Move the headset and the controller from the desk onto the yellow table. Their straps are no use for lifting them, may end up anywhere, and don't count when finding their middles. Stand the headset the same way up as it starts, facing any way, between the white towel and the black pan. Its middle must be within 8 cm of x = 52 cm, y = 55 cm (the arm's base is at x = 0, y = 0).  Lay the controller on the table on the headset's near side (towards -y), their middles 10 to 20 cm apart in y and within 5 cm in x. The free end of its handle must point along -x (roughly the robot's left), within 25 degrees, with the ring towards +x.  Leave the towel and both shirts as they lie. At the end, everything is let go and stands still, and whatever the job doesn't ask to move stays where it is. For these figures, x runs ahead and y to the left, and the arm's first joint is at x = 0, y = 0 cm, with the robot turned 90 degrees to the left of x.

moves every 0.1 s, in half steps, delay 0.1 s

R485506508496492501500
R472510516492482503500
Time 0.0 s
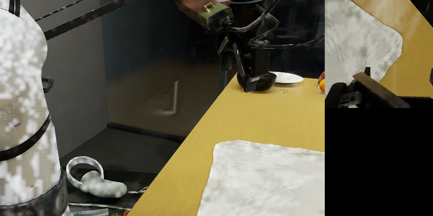C521 R538539382510596527472477593088e425436329

R442520533486464504500
R420528545481450507500
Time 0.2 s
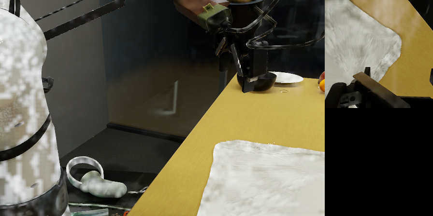C521 R537539384509596526469478592088e425436329

R397536556479436509500
R386540560479428511500
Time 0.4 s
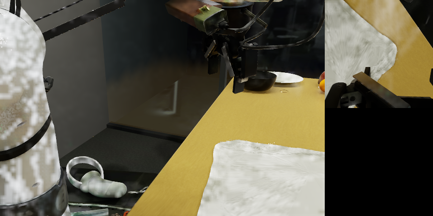C521 R531542388505597523458481589088e425436329

R378542559482422513500
R375542556484420513500
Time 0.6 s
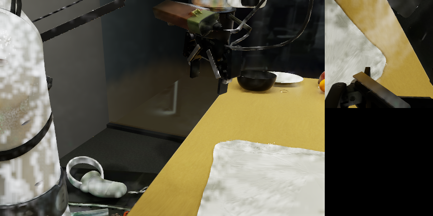C521 R522545393498598519443484581088e425436328

R372542552488420514500
R372542548490420514500
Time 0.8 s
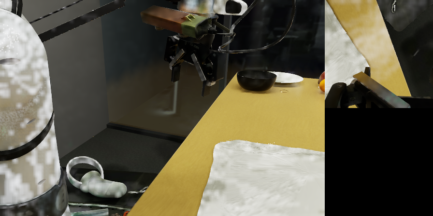C521 R513548398492599514429484569088e427436327

R367542545496418515500
R365542545500418516500
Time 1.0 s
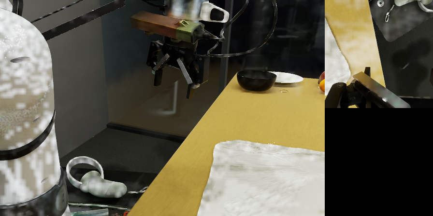C521 R504551402487599510417484553088e428435326

R361542542505420517500
R356542538509420517500
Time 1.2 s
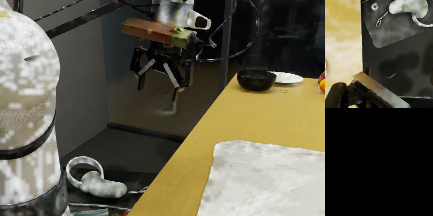C521 R494555405482598506408481535088e430435326

R356542534513422516500
R355540531517422516500
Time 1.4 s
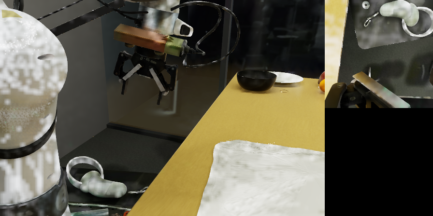C521 R483558408477597504404477516088e432435325

R356540526521422515500
R358542524524424512500
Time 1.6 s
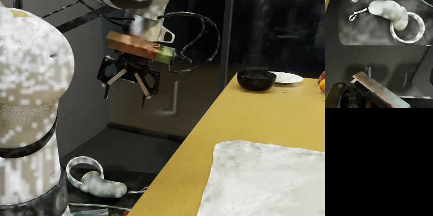C521 R472561410472596502404472496088e434434325

R359544518528424510500
R358544514532426509500
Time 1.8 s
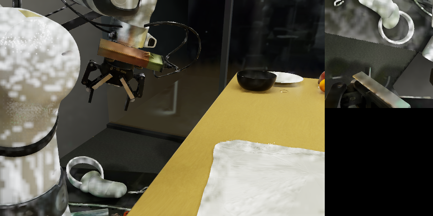C521 R461564412468595501408469476088e435434324

R360544508533426507500
R361544503537428504500
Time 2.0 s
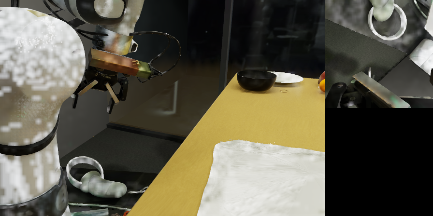C521 R450567413464593501416468456088e437434324

R364542499539428502500
R363542493541430502500
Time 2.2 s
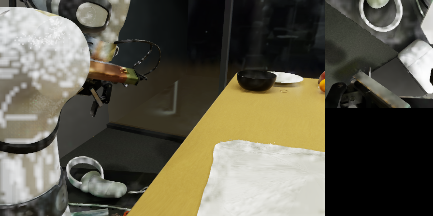C521 R439570413462592503426471439088e438434323

R371540488540432500500
R377538487542436498500
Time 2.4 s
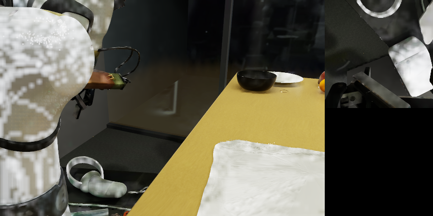C521 R428573413460591505439477424088e439434324

R397532486538444494500
R413528487534452495500e494498527
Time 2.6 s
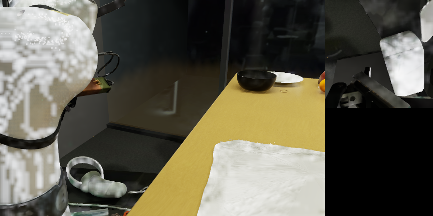C521 R418576411459591508452485414088e441434325

R436522492525462494500
R451518495523470494500
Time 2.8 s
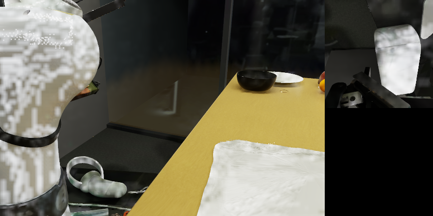C521 R411578410458590510462493408088e440433326

R470512503516482496500
R483506507510490496500
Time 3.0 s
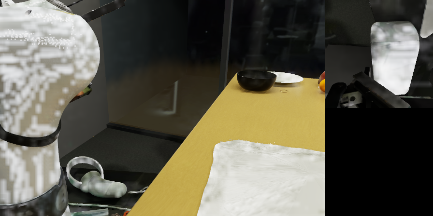C521 R408579408458590511469497405088e440433327

R492502511506496497500
R496498515506498499500
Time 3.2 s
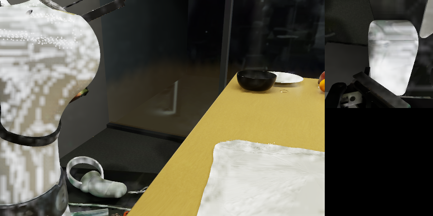C521 R407580408459590511472499404088e440433328

R494496515506498499500
R494496515
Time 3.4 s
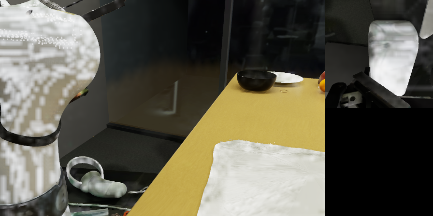C521 R407580408459590511472499404088e440433328

R494496513
R495498509
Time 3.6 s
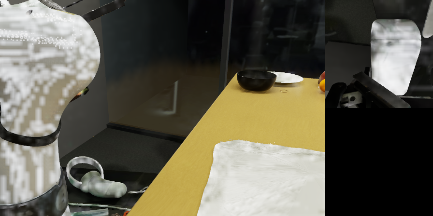C521 R407580409459590512472500404088e440433328

hold
hold
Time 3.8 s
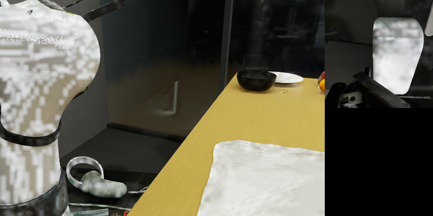C521 R406580410459590513473501404088e439433329

hold
hold
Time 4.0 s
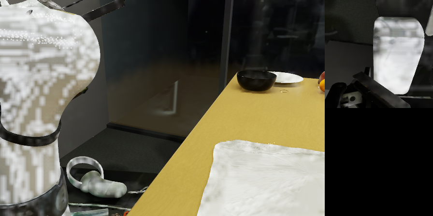C521 R406580410459590513473501404088e439433329

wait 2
R498512500499500496500
R494526503499500492500
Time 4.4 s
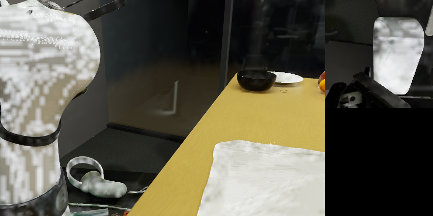C521 R406580410459590513472501404088e439433330

R490538504496500488500
R486546504494500489500
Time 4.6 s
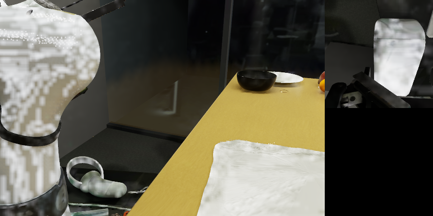C521 R406581410461591513472502404088e439433332

R485550506494500489500
R485552506494502489500
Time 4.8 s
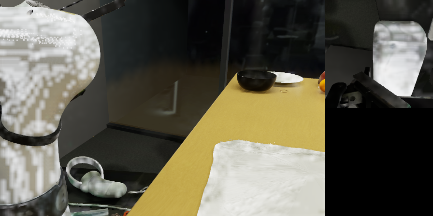C521 R405584410464593513473503404088e438433336

R487552506494500487500
R487552506494500487500
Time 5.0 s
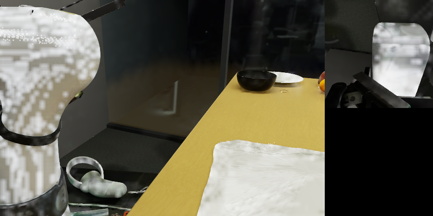C521 R405587410467594512472503404088e437434342

R487548508494500489500
R485546508494502489500
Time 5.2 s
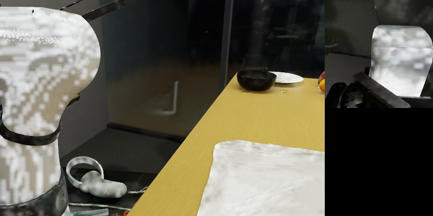C521 R404590410471595511473503404088e436435349

R489532508495502493500
R493520505
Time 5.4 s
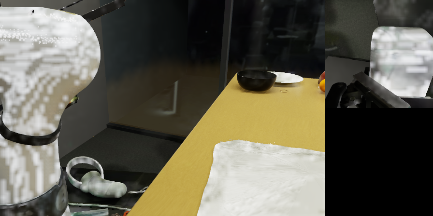C521 R403593410473596510473502404088e436436354

R495510505
R499502506
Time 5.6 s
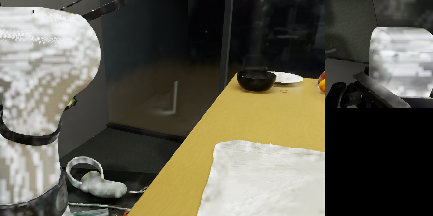C521 R403595410474596509473501404088e435437358

R499498506
R499498506
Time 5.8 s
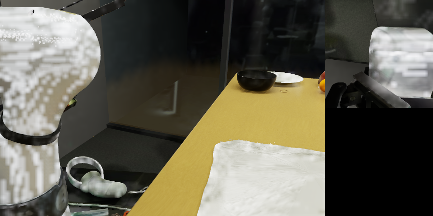C521 R402596411474596508473501404088e435437358

R501498504
hold
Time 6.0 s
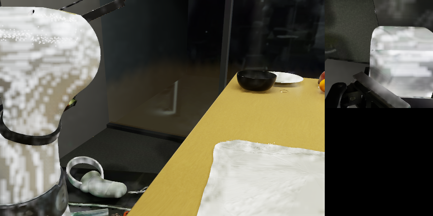C521 R402595411474596509473501404088e435437358

hold
hold
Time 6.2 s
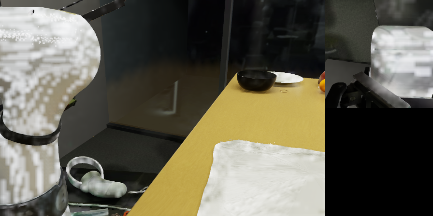C521 R402595411474596509472501404088e435437358

hold
R502500500500500500460
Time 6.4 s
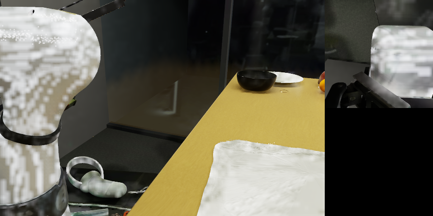C521 R402595411475596509472501404088e435437358

R502500500500500500460
R502500500500500500460
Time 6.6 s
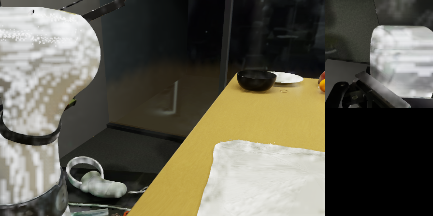C521 R402595411475596509472501404085e435437358

R502500500500500500460
R502500500500500500460
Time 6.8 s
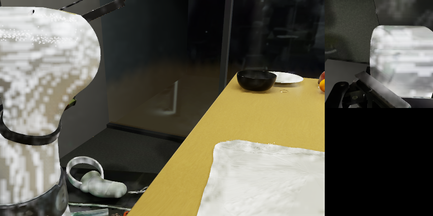C521 R402595411475596509472501404085e435437358

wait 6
R506482497503500504490
R512464496503500506490
R521428493504500516490
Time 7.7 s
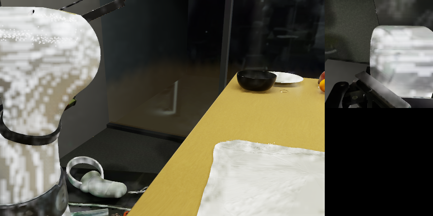C521 R403595411475596509472501404085e435437358

R525390490508498525490
R557360503510514527490
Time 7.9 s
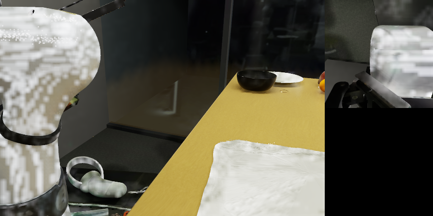C521 R404593411473596508472500404085e436436353

R590342517514528522490
R627366535512550514490
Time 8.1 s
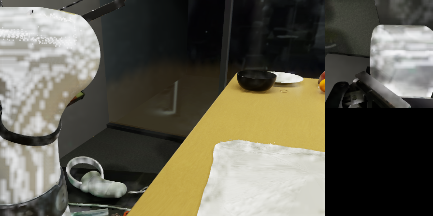C521 R408586412467594510470499405085e438434341

R647396548510566511490
R658426556505576505490
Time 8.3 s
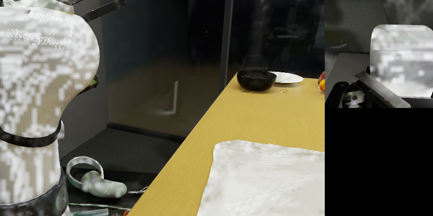C521 R417577416467593517458501409085e440433327

R660448564501580504490
R659458571496582503490
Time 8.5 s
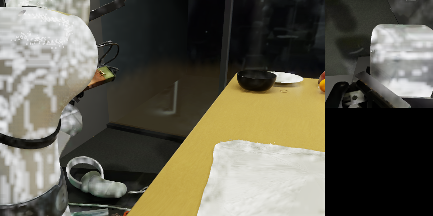C521 R430572420471592525440502420085e439434320

R662462578496584501490
R665462588494584499490
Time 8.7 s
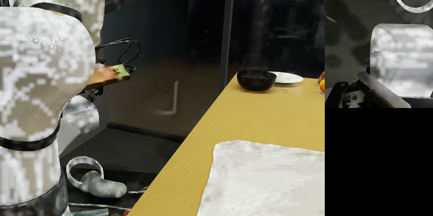C521 R442570423476593529425501434085e437435321

R668466593494584499490
R670470593490584500490
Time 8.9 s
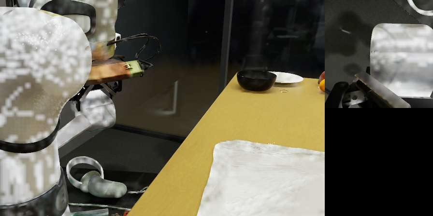C521 R455568427484594531413501452085e436434324

R670476593490584502490e524492614
R670480591488584504490
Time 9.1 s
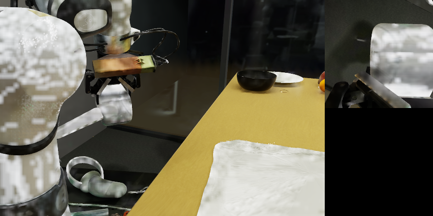C521 R468566432492595531404501471085e436434330

R672482591490584504490
R674482589493584505490
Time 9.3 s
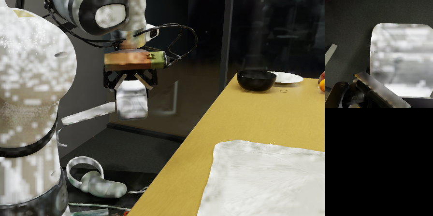C521 R481565436499596529400501493085e438433337

R676484588497584507490
R676484588501584506490
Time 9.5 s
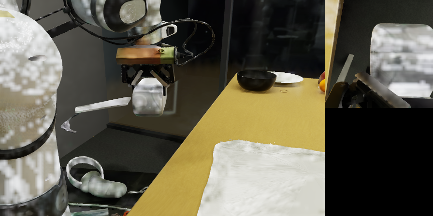C521 R494564440505597525401502514085e443433344

R676484590503584508490
R676484590505586507490
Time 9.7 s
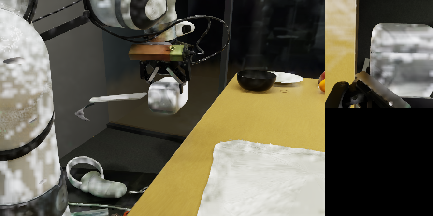C521 R507563444511597523406502535085e451434348

R678482590503586508490
R681482583501586508490
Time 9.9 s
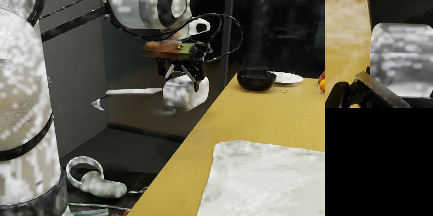C521 R520562449515596522416501554085e461436352

R686482580499584508490
R686482580499584506490
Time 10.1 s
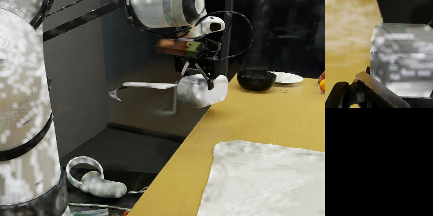C521 R533562453518596519430499571085e470439355

R685482581497584507490
R679498582495584505490
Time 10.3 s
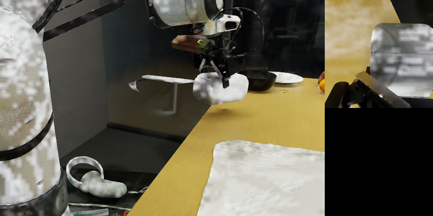C521 R547561457521597515447498584085e478443359

R674514580495582505490
R643544571494562503490
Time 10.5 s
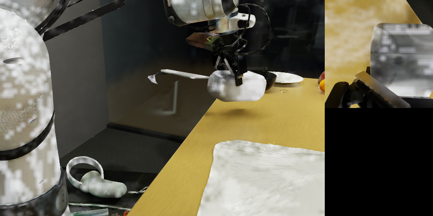C521 R559560461522597510466498594085e485448364

R613570561496542503490
R574572545496522503490
